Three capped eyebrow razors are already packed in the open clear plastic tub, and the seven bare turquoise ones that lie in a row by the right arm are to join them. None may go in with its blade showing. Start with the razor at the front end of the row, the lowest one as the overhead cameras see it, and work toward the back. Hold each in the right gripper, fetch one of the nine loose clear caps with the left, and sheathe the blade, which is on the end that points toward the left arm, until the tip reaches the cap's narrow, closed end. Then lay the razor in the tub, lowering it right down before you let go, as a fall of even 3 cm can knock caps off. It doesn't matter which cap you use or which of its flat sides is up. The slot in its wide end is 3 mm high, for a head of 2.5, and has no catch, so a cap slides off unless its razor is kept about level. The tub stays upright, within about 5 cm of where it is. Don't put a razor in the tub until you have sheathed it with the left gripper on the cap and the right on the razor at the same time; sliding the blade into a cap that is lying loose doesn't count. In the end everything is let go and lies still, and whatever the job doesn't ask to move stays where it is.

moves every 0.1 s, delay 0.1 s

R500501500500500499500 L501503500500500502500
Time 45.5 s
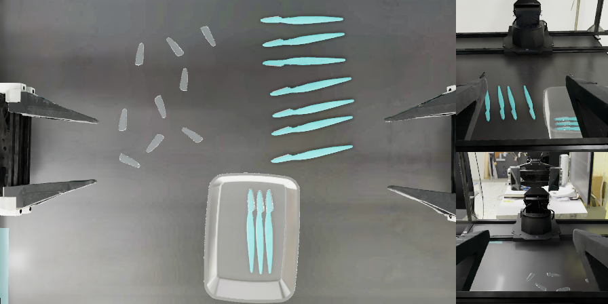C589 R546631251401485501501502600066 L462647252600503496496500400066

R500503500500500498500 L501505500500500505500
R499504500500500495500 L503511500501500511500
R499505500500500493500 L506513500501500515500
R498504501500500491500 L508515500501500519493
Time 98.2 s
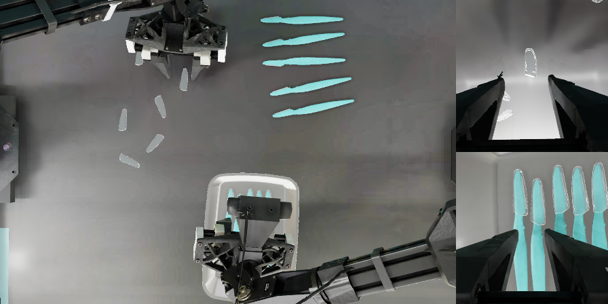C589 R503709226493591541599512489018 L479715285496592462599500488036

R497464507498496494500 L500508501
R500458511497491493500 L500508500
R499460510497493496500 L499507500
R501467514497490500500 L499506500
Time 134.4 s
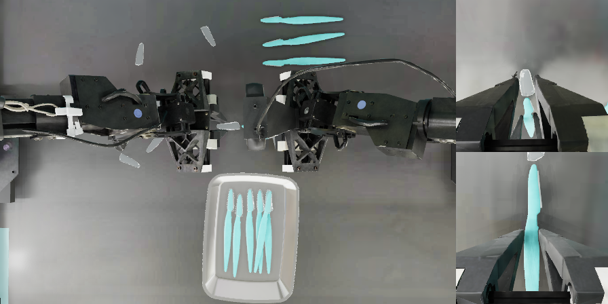C589 R515708264458591500501501600009 L498710264539592500501499600012

R496500500
R497500500
R498501501
R498501501
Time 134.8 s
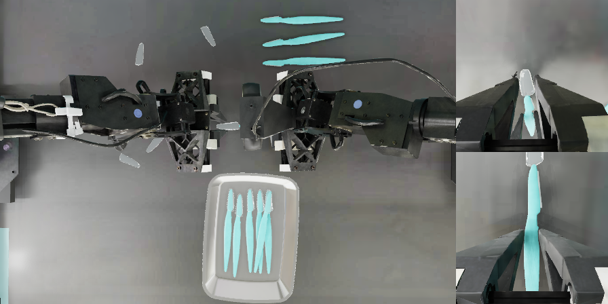C589 R514708264459591499501501600009 L498710264538592500501499600012

hold
hold
hold
hold
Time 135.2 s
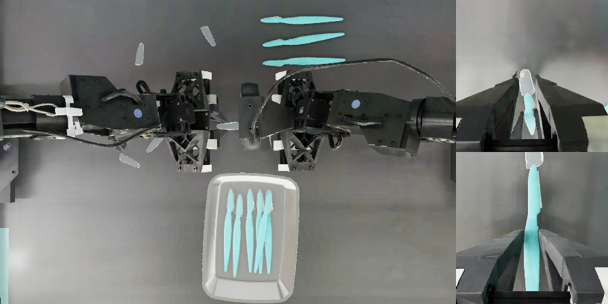C589 R514708264459591499501501600009 L498710264539592500501499600012

R497499500
R495498499500500499492
R492498499500500496492
R489498500500500495492
R488498499500499495492
R489498499500499496492
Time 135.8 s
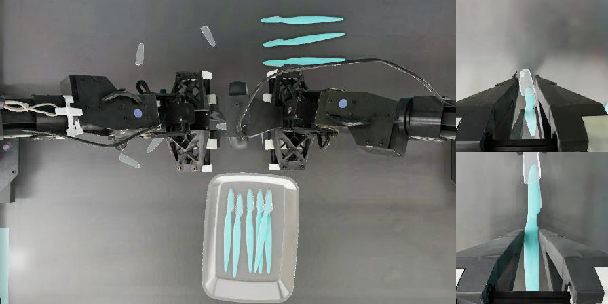C589 R510707264463593499501501600009 L498710264539592500501499600012

R490499499
R495499499
R496500499
R494499498
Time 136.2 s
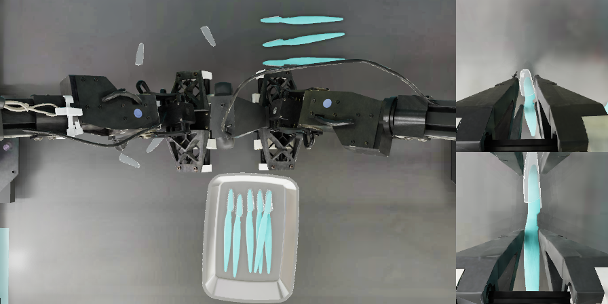C589 R507707264464593499500501600009 L498710264539592500501499600012

R492499499
R493500498
R494499499
R498499498
